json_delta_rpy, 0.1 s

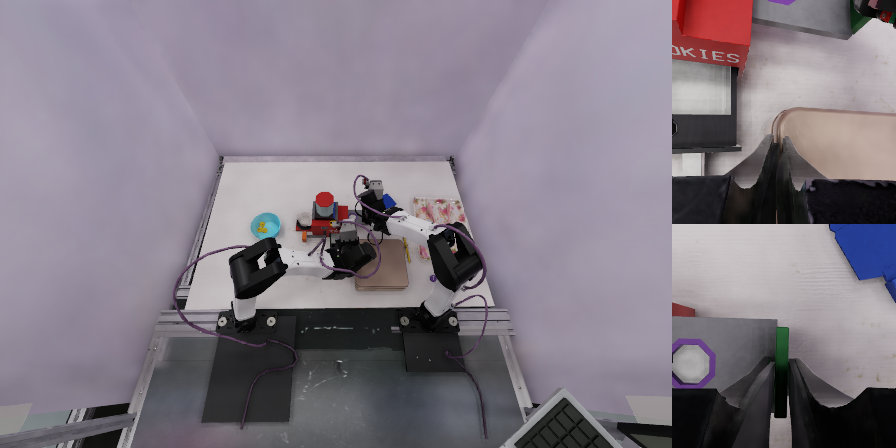R 391 -126 87, 75 -3 -67, -2 -100 3, 8. L 266 -60 72, 87 -13 -48, 1 -96 26, 5. Camera -164 14 945, 51 -1 -86, 0 -100 1

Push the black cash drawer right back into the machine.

{"right": {"position": {"x": 0.4, "y": 0.4, "z": 0.2}, "grip": 0.00}, "left": {"position": {"x": -0.2, "y": 1.5, "z": -0.2}, "rotation": {"roll": 0.4, "pitch": -0.2, "yaw": -0.1}, "grip": 0.00}}
